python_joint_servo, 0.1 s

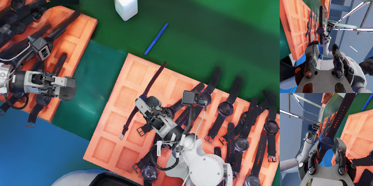R joints -83 -78 68 -95 -13 -8 44, 396 52 153, 41 90 -17, 28 -29 -91, 46. L joints 91 -63 -101 -87 -27 0 -83, 354 229 200, 33 -94 -8, 15 -3 99, 41. Camera 237 -11 1181, 17 8 -98, 40 -91 0
right.servo_j([-1.446, -1.363, 1.186, -1.656, -0.230, -0.140, 0.771])
right.gripper.move(0.046)
left.servo_j([1.581, -1.095, -1.764, -1.512, -0.477, -0.003, -1.445])
left.gripper.move(0.041)

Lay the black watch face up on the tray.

right.servo_j([-1.393, -1.318, 1.109, -1.767, -0.402, 0.029, 0.824])
right.gripper.move(0.033)
left.servo_j([1.586, -1.059, -1.725, -1.507, -0.523, -0.026, -1.418])
